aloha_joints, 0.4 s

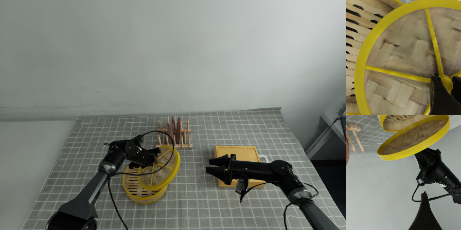R joints 1 79 -54 79 64 95, 295 -95 279, 31 90 -31, -85 41 33, 43. L joints -15 96 -81 -19 57 -27, 376 133 182, 27 -36 -89, 27 -86 43, 15. Camera -41 29 890, 70 1 -71, -1 -100 -3
[-0.262, 1.677, -1.410, -0.336, 1.000, -0.478, 0.15, 0.013, 1.380, -0.936, 1.382, 1.120, 1.667, 0.43]

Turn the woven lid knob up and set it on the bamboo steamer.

[-0.333, 1.649, -1.322, -0.012, 0.925, -0.483, 0.00, 0.013, 1.380, -0.936, 1.382, 1.120, 1.667, 0.44]
